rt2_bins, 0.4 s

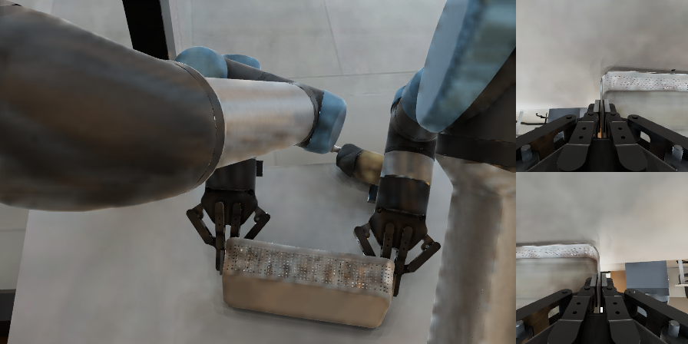R 408 -190 49, -86 26 -45, -29 -96 0, 3. L 458 42 53, -79 9 -61, -12 -99 0, 3. Camera 52 16 746, 64 -3 -77, -5 -100 0

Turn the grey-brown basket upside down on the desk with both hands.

0 127 129 129 128 128 129 126 128 128 129 128 128 128 126
